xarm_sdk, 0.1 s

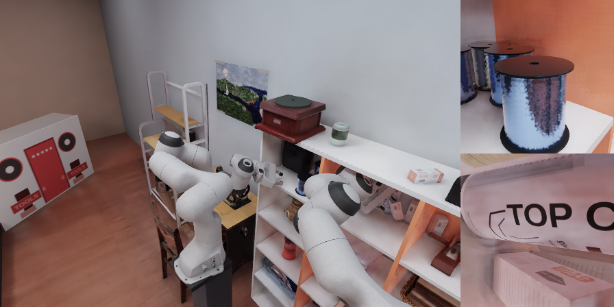R 744 -67 84, 54 -64 -55, 42 -36 83, 57. L 524 390 72, 63 -70 -33, -74 -67 0, 77. Camera -411 -365 842, 54 70 -47, 79 -61 0
right.set_servo_cartesian([743.7, -66.8, 84.4, 123.4, 4.5, 42.9])
right.set_gripper_position(616)
left.set_servo_cartesian([523.7, 390.1, 72.4, 179.5, -70.4, -47.2])
left.set_gripper_position(844)

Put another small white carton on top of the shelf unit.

right.set_servo_cartesian([730.3, -65.9, 79.9, 120.9, 4.1, 40.3])
right.set_gripper_position(660)
left.set_servo_cartesian([523.7, 390.2, 72.3, 179.4, -70.4, -47.2])
left.set_gripper_position(850)
